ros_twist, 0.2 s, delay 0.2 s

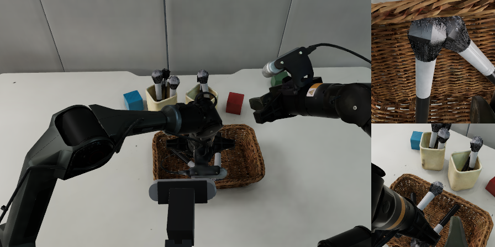R 263 -177 338, 66 44 -60, 56 -83 0, 50. L 291 -49 108, 29 1 -96, 2 100 1, 17. Camera -240 -1 834, 66 -2 -75, -3 -100 0

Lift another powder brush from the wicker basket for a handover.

right_twist: {linear: {x: 0.000, y: 0.000, z: 0.000}, angular: {x: 0.00, y: 0.00, z: 0.00}}
right_gripper: {position: 0.050}
left_twist: {linear: {x: 0.001, y: -0.001, z: -0.003}, angular: {x: 0.00, y: 0.00, z: 0.00}}
left_gripper: {position: 0.000}
